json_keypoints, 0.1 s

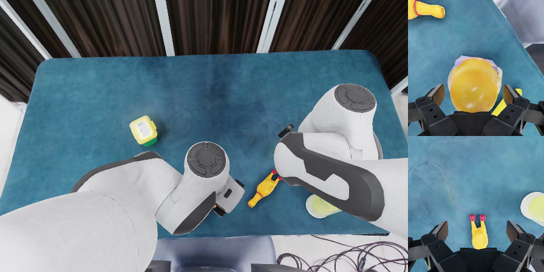R 382 -231 136, 0 0 -100, -76 -66 0, 85. L 281 23 95, 1 0 -100, -81 59 -1, 85. Camera 135 20 860, 39 2 -92, 3 -100 -1
{"right": {"points": [382.2, -232.0, 255.5, 421.6, -197.2, 135.6, 342.7, -265.8, 135.4]}, "left": {"points": [279.0, 22.8, 214.6, 238.4, 53.5, 93.9, 323.0, -8.5, 95.3]}}

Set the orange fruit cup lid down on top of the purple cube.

{"right": {"points": [382.3, -231.9, 255.5, 421.9, -197.1, 135.6, 342.6, -265.9, 135.4]}, "left": {"points": [284.9, 21.7, 218.8, 242.2, 52.6, 98.9, 326.9, -9.4, 98.7]}}
